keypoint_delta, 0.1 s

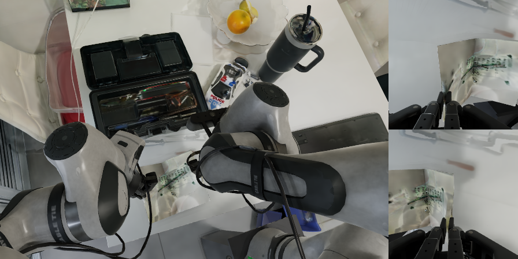R 143 761 129, -18 95 -24, 91 26 33, 8. L -15 761 70, 31 94 -13, 91 -25 33, 8. Camera 861, 15 94 31, 99 -16 0

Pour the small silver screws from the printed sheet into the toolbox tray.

R477447507505501502491497496 L475447512493501494507497500
